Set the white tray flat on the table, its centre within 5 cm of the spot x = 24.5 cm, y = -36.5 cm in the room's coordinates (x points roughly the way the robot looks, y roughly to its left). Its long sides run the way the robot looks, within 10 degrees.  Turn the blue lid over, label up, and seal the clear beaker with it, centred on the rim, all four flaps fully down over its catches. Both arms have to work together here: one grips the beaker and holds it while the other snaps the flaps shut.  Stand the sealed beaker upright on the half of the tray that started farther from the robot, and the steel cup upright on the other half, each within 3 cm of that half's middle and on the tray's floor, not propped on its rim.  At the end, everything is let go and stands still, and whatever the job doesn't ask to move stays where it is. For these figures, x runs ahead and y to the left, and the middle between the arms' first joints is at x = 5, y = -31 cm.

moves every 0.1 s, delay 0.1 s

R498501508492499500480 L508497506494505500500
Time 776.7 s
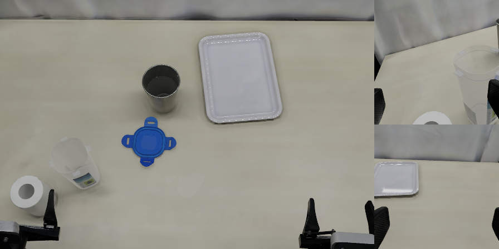C568 R576703290506529596600498494095 L427699295501526597598518494100

R497502515485499500480 L516494513488510500500
R495499524482498501490 L525488521486514501500
R494494530483498502500 L529482527487515502500
R495493525488498501500 L523484523492511501500
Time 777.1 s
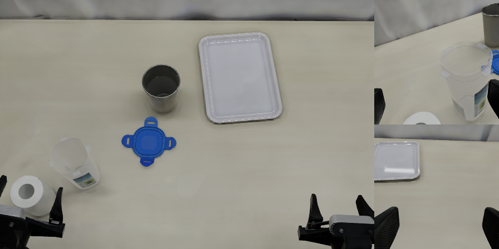C568 R575705295504548588600498496081 L433697299511541590596518480100

R494493529490498502500 L524487524493511501500
R492495535489498502500 L528491526492512502500
R492494537490498502500 L529491526492513502500
R492496541490498502500 L530492528491512502500
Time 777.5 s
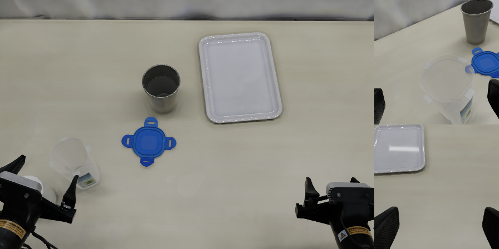C568 R573705305500562578600502498081 L442695307521553583592519465100

R492499543488498502500 L531495529490512503500
R492501540489498503500 L528498526490510502500
R492502539488498504500 L529504525489509503500
R492506537486498504500 L531508526487509504500
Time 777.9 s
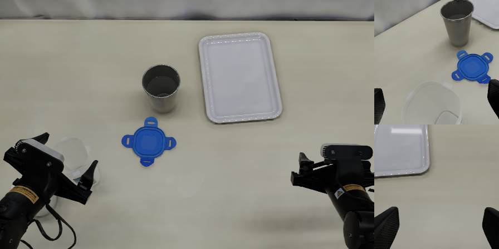C568 R571706316496572570600505500081 L451694315527561575587517454100

R492506537486498504500 L532510528487509504500
R493507539486498504500 L530515527487508505500
R493509541487498505500 L530520526487508505500
R492509542487498505500 L531522525486508505500
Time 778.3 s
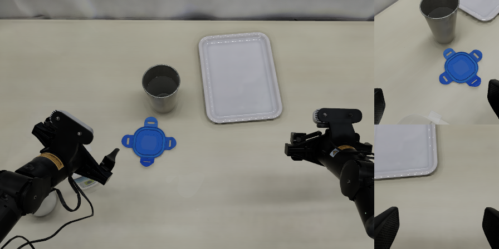C568 R569709329491582557599511500081 L461699324529573561581514444100

R495506529491498504500 L521516517490506504500
R495507529491498505500 L520520513491505503500
R495509532490498506500 L521526513490505503500
R494512539489497507500 L525533516488506504500
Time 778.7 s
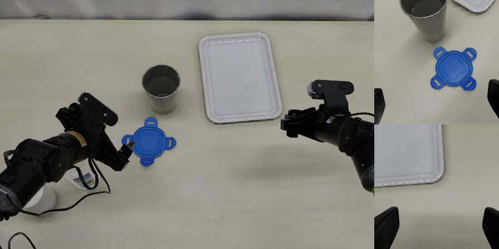C568 R567712339485587546599517501081 L468706329529581550577512437100

R496508529492498505500 L519525511491505503500
R496509527492497506500 L518526509492505502500
R495511530491496507500 L518531508491505503500
R495513534491495508500 L520535509489505503500
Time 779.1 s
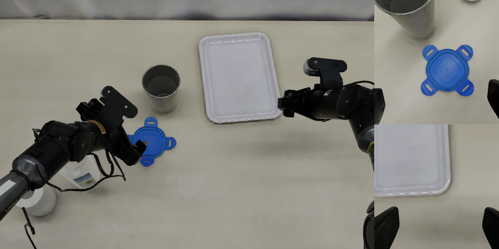C568 R565716350477590537597524501081 L473716333528587540573508432100

R496511526493496507500 L516528506491504502500
R496509522494496507500 L514524505493504502500
R497507520495496506500 L512521504494504501500
R497506519496496506500 L512520504494503501500
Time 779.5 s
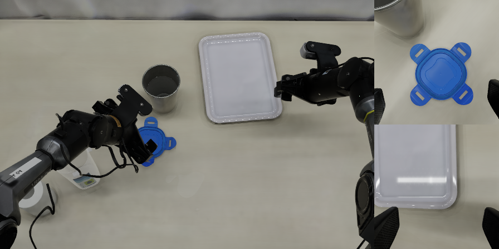C568 R564720358469591528595531503081 L477725335526591531570504429100

R498505516497497505500 L510517503495503501500
R499504513498497505500 L509514502496502501500
R499503511499498504500 L508511501497502501500
R499502510499498503500 L508510501497502500500
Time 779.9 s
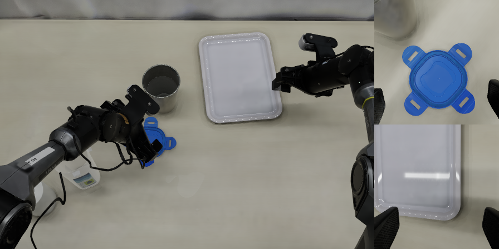C568 R564723363464590525593536504081 L480730336525593527569502427100

R499501509499498503500 L507510501497502500500
R499501509499498503500 L507510501497502500500
R500501509499498503500 L506509501497501501500
R501500507499498502500 L506507500
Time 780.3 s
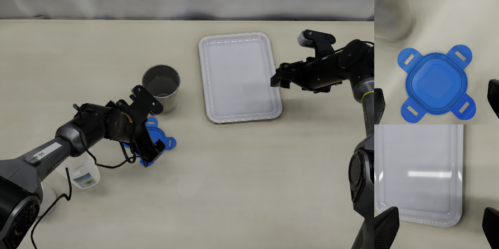C568 R563724365461589523592539505081 L481733337525594524568501426100

R501499504 L504504499
R501498502 L503502499
R501498502 L502502499
R501498502 L502502499
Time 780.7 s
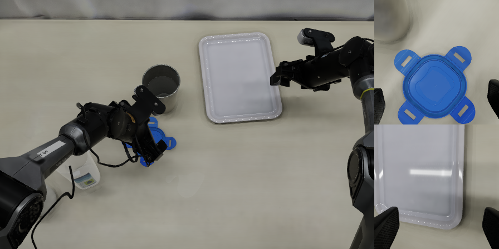C568 R563724366461589521592539505081 L482733337525594524568500426100

R501498502 L502502499
R501498502
hold
hold
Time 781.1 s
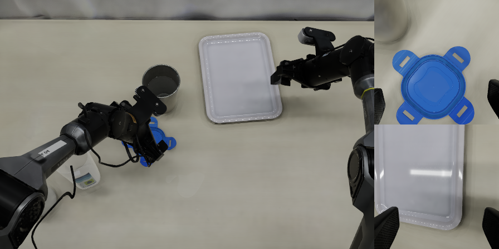C568 R563724366460589522592540506081 L482734337525594523567500426100

hold
hold
R501515500498499500460 L499507501
R503530500495498500460 L499515501
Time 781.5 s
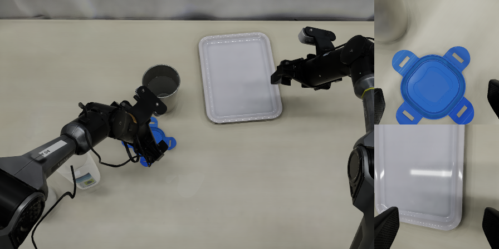C568 R563726366460589521592540506057 L482735336525594522567500426100

R503539499493498499474 L498520502
R503538499493498499493 L498521503501499499500
R503529499494498499500 L497517503
R500523499495497498500 L497516502
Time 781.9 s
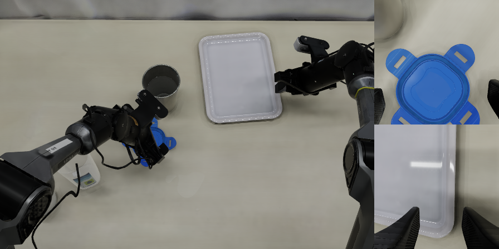C568 R564738366459590513591541505041 L482741337525594522567500425100

R498518498496497498500 L497514502
R496516498496498498500 L497514502
R494512498498498498500 L497511502
R492509498 L497509501
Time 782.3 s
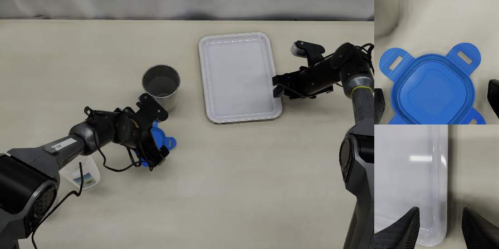C568 R563742366459591509591541505041 L482744337525594522567500426100

R491507498 L497507501
R491507498 L497507501
R493510498 L496508501
R495512498 L496509500
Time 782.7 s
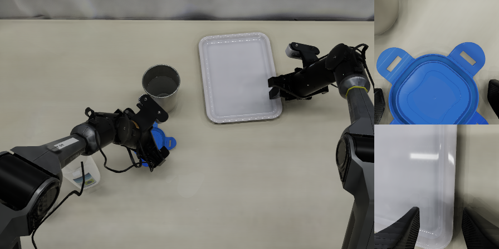C568 R561743366459591509591541506041 L482746337525594522567500426100

R497510498 L496507500
R498507498 L496505501
R498504499 L496503501
R498503499 L496502501
